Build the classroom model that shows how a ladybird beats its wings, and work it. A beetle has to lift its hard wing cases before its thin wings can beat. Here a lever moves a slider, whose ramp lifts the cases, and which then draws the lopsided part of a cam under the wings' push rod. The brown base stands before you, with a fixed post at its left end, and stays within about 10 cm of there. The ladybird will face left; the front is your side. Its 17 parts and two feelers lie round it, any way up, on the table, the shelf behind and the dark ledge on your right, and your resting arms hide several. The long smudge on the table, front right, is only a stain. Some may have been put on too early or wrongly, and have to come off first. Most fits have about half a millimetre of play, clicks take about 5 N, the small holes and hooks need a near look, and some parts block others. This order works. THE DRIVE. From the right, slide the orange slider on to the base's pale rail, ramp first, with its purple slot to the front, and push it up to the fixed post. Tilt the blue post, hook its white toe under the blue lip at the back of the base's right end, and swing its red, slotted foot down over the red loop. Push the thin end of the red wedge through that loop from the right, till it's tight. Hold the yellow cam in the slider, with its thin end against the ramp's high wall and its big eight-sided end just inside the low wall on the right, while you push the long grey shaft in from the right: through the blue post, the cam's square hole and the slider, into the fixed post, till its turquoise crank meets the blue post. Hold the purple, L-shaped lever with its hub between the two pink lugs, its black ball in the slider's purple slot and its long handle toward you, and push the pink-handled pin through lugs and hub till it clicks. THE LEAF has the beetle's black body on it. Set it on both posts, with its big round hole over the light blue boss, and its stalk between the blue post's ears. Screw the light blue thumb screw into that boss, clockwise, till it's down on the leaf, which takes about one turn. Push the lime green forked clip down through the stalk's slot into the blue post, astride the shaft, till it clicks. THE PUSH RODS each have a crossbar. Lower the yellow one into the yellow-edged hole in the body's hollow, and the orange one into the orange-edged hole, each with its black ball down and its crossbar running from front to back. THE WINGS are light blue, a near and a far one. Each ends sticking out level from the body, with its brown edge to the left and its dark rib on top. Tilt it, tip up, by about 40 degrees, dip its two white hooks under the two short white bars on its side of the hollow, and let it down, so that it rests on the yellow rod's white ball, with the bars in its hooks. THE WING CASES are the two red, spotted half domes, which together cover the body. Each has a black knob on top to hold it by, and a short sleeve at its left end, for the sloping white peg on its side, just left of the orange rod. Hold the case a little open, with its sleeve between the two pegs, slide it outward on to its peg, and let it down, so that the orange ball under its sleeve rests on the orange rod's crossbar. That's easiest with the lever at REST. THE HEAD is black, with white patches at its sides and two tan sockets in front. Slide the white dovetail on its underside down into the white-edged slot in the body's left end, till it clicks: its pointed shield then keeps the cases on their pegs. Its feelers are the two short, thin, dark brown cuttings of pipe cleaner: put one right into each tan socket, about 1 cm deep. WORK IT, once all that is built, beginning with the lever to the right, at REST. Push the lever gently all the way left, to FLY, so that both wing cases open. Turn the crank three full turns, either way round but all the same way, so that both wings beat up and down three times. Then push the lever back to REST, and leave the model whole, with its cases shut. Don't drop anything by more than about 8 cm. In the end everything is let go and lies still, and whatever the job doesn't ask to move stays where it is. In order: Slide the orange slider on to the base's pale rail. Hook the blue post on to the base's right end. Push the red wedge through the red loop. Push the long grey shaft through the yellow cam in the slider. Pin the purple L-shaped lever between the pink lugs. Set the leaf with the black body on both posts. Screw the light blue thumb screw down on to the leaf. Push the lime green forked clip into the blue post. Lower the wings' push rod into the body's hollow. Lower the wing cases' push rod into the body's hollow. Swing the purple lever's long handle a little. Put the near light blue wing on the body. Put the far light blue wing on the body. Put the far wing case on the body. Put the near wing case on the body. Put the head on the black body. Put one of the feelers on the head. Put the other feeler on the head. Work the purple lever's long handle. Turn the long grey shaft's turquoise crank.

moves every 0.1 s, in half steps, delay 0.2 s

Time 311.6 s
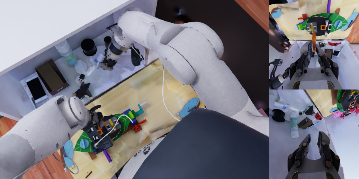C573 R463714343455586476504475403023e527611307 L461715283518598506413518454010e437589234

R500500500500500500500 L500500500500500500491
R500500500500500500500 L500500500500500500491
R517504504497506491500 L488502499499494504491
R496502499 L496504495
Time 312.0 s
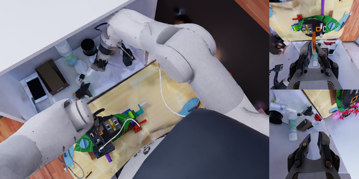C573 R458716342460588473501471404023e526616310 L459715280510599505413511451010e440587234

hold
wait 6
R506514492 L497512491495498511491
R511526483 L494522484491494521491
R519548467498502496500 L502530487494498513491
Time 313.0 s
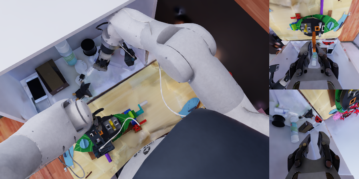C573 R459716342461588473499470404023e526616310 L458715279507600504414508449010e441587235

R524558461496502492500e511508517 L505534496
R521548466494500494500e521510526 L504526498
R498536456488504492500 L502512501
R485540444488506485500
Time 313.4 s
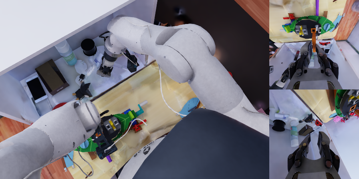C573 R463725338464590474497471404023e526617310 L457721277499600501415499448010e444589239

R481548435491504482500
R488532456493500488500e493526507
R483528457492500490500e496530509
R470530451491506489500
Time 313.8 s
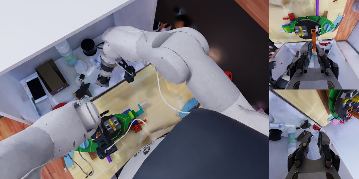C573 R461733328472591469491466407023e524622311 L457722277499600501415500447010e443590240

R462536434490504486500
R476524453494500491500
R477522458494500494500
R479526459495504489500e488540499
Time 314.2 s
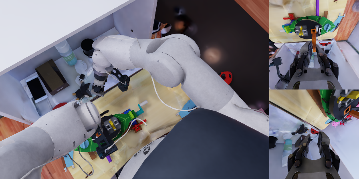C573 R456738319479591465485462409023e521629311 L457722277499600501415500447010e443590240

R476526450492502490500e488546499
R478520457492502494500
R485514473496502495500
R488514475496500495500
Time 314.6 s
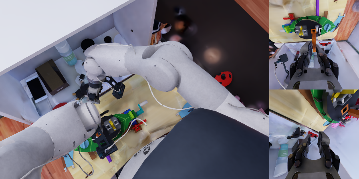C573 R452742312484591463481460410023e519636310 L457722277499600501415500448010e443590240

R490512479
R492512480497500498500
R493510481498500496500e503522507
R495510482e504522508
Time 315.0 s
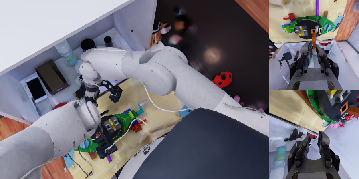C573 R449745309487591461479459411023e517641308 L457722277499600501415500448010e443590240

R492506480494502498500
R494508484
R494506487
R498504489
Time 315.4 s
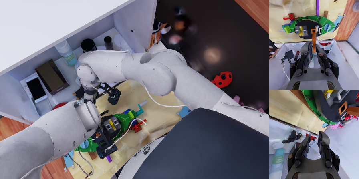C573 R448746306489591460478459412023e517644309 L457722277499600501415500448010e443590240

R499502494
R499502494
R499502494
R500502493
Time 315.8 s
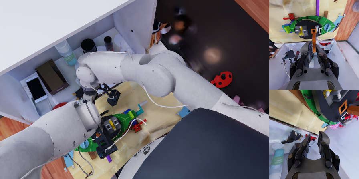C573 R448747306489591460478458412023e517645309 L457722277499600501415500448010e443590240

R501500496
hold
hold
hold
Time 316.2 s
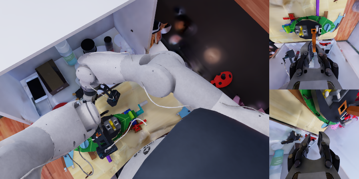C573 R448747305489591460478458412023e517645308 L458722277499600501415500447010e443590240

hold
L500500500500498500491
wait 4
L500510500
L500518500
L501514498
L501512498
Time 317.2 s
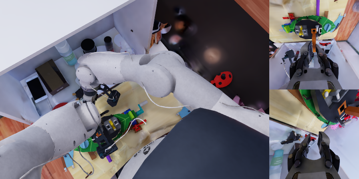C573 R448747305489591460478458412023e517645308 L457723277499600501415500447010e443591241

L500512500
L501512498
L500512500
L500514500
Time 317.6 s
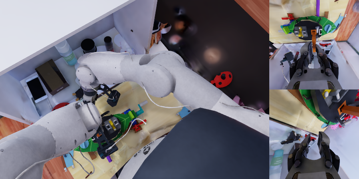C573 R448747305489591460478458412023e517645308 L458725277499600501415500447010e443593242

L500514500
L500508500
hold
hold
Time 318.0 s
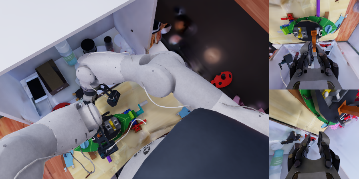C573 R448747305489591460478458412023e517645308 L458728277499600501415500447010e443594244

hold
L500512500
L500526500
L500532500
L500534500
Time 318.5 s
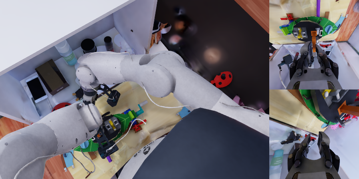C573 R448747305489591460478458412023e517645308 L458729277499600501415500447010e442596245

L500534500
L500532500
L500520500
L498516499
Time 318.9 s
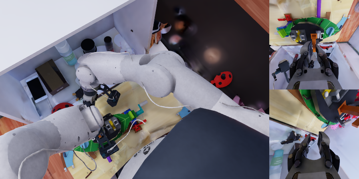C573 R448747305489591460478458412023e517645308 L458736277499600501415500447010e442601248

L500518500
L500518500
L500512500
L500512500
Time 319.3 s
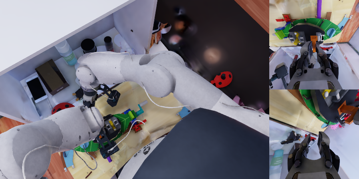C573 R448747305489591460478458412023e517645308 L458740277499600501415500447010e442604250

L500514500
L500514500
L500512500
L500506500
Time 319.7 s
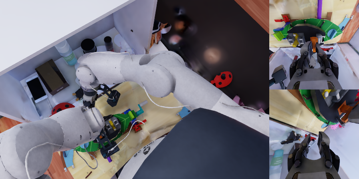C573 R448747305489591460478458412023e517645308 L458742277499600501415500447010e441606251

hold
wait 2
L500500500500500500516
L500500500500500500516
L500500500500500500513
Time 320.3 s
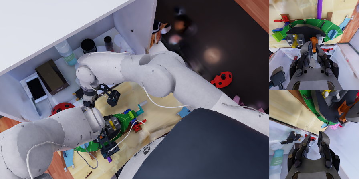C573 R448747305489591460478458412023e517645308 L458743277499600501415500447011e441607251

hold
hold
hold
hold
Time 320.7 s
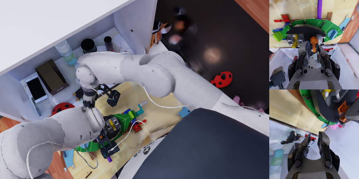C573 R448747305489591460478458412023e517645309 L458743277499600501415500447024e441606251

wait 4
R522506510499508497500 L500482500
R542512521499516494500 L500462500
R561514531501528491500 L500444500499496494500
R564514533501534491500 L501438498498490489500
R572514529499536490500 L501454498496482481500
R574514530501536488500 L503472499492478476500
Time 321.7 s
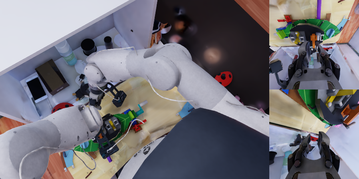C573 R455749309486591461464459416023e521640313 L458736277502600499416501445024e441602248

R549508516500522493500 L497488501496484485500
R548506515502520494500 L497492501496484485500
R560510518500530493500 L503492492491478477500
R554508517500524493500 L496494495494482484500
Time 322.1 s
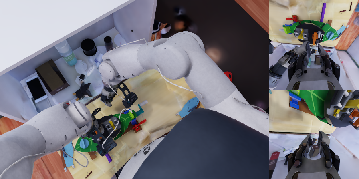C573 R467751313483592465445462426023e528634318 L458731276516599496424510435024e435599242

R555508515500522493500 L497496493493484486500
R561508517500528493500 L501494491492480480500
R557510516500524493500 L498496496494482484500
R557508512500522493500 L498498492493482486500
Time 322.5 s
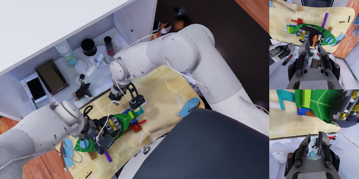C573 R477753316481593469431465437023e533630321 L459729274529595494435515425024e431601239

R566510513500528493500 L502496489491478482500
R560510514500524493500 L498498492491482484500
R559508508500524493511 L497500491490482486500
R565508510502528494511 L499500487488478482500
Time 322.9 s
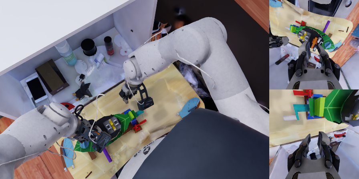C573 R489755319480594472419469450023e540627325 L459728273541591493448518417024e426604236

R561510510500524493507 L498500489490482486500
R562510508500524493500e521488504 L498502489490482486500
R568510510502528494500e524486507 L502502487488478482500
R563508506500524493500 L497504486490482486500
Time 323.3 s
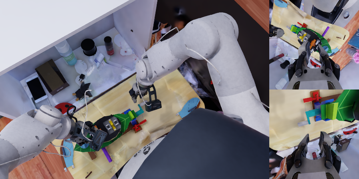C573 R500757320480595476410472466033e546625327 L460728271552585493461516410024e422607234

R562508505499524494500 L497504486490482486513
R568510507500528493500 L501502484488478482513
R560510504500524493500 L498504484488480485509
R558508503500526493500 L498506484487480487500
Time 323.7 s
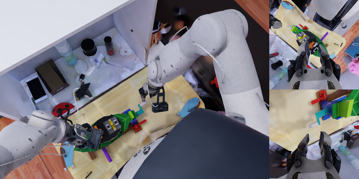C573 R512759322480596481404476482033e551623329 L460728269562578495475513404032e419611232

R567510504500530493500 L500506486487478484500e488520492
R559510501499524494500 L500506486490482486500
R559510498499524494500 L498508484489482488500
R565510500502530494500e526500505 L499506483485476483500
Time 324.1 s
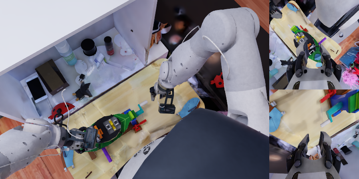C573 R524761323481597485402481501033e558623331 L461729266571571498490507401037e416615230

R556510499500524493500e518500502 L498506484487482487500
R550508497500522493500 L498508484488484489500
R549508499502524494500 L502506487489482488500
R549510495499522494500 L498508484489482488500
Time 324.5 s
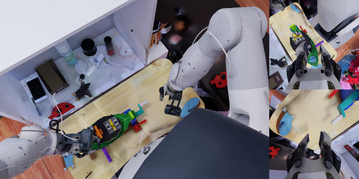C573 R535762323483598488403485518033e562623332 L461730263577564502503499400037e413619228

R531506497499514497500 L499506490493488493500
R526506498499512497500 L498504492494490494500
R524506497499512497500 L500504493493490493500
R526506498499512497500 L501504491493492493500
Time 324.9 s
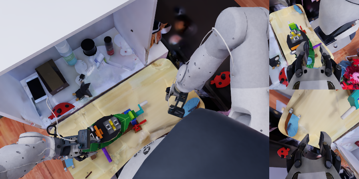C573 R543764322485598491405488530033e567624332 L461731261581559506513492401037e411623226

R521504497501510498500 L500504493494492494500
R518504498501510498500 L499502494495492497500
R515504496498508499500 L499502494495494497500
R516504498499508497500 L502502494496494495500
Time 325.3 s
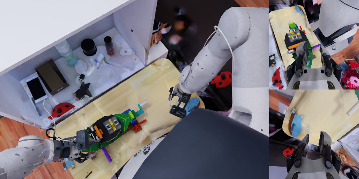C573 R547765322486599492408490537033e569625333 L461732260583556508518488402037e410625225

R516504498499508497500 L501502496496494495500
R511502498500506500500 L499502497497496498500
R508502498
R504500498
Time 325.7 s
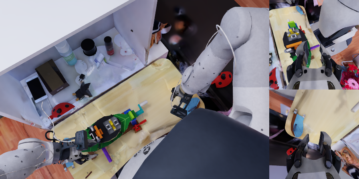C573 R549765322487599493409491542033e570625333 L461733259584554510521485403037e410626224

hold
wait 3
R527508496501516496500 L499506490491488492500
R553514492501532491500 L501512481482476483500
R564518483499538490500 L501520474479470481500
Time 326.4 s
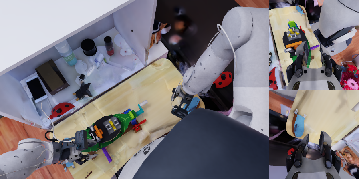C573 R551765321487599493411491544033e572625333 L461733259584553511523483404037e410626223

R559518480498536492500 L501520474480472484500
R552518477498538492500 L501520474480472484500
R550518476499538490500 L501520477480472484500
R544520470499536490500 L501522477480472484500
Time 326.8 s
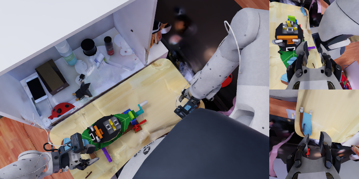C573 R562769319491600497425496566033e579629334 L461736255587545521539466414037e408632220

R541522465499536490500 L501522477480472484500
R523536472499522494500e506542506 L501522477478470483500
R509548482498508499500e490552508 L501524477477470484500
R503534495 L501524477478472486500
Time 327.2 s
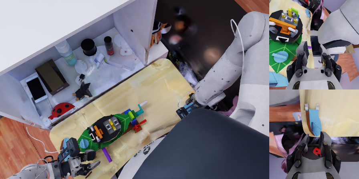C573 R571773314498600499444500583033e584634334 L461740251586538534550449430037e406638216

R502512497 L504524476478472486500
L504524479477472487500
L504524479477472487500
L506524480478472486500
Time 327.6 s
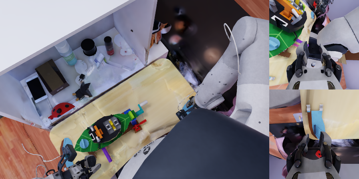C573 R572778313498600499445500584033e583640335 L461744247581536546557434451037e405644212

L506526480477472487500
L508524481476472489500
L508522484477472487500
L509524487477472487500
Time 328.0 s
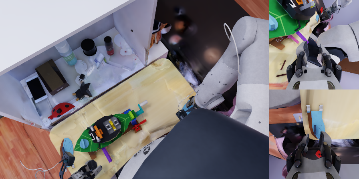C573 R572778313498600499445500584033e583640335 L461750245573538557559423475037e406648210

L509526487476472489500
L512522489478472490500
L513522492477472492500
L512524496477472492500
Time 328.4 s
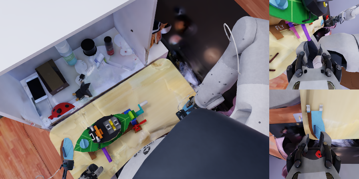C573 R572778313498600499445500584033e583640335 L462755243563542565555417501037e406652209

L513522499477472492500
L516518506484484494500
L516512508494496498500
L512510511500498500500
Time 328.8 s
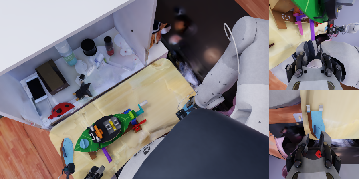C573 R572778313498600499445500584033e583640335 L463760243551551570548416526037e407654210

L509508511500498500500
L508510513498498499500
L508508513
L509508511500498500500e500508493
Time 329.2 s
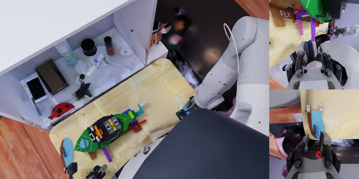C573 R572778313498600499445500584033e583640335 L465762244550552570546416529037e408656211

L504504508e499504490
L501500506
L499500504
hold
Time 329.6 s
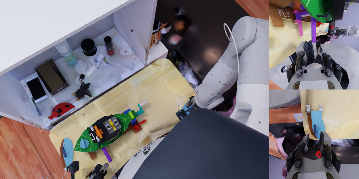C573 R572778313498600499445500584033e583640335 L466763245549552570546416530037e408657211

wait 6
L508508510
L514514519
L513510516
L511508512
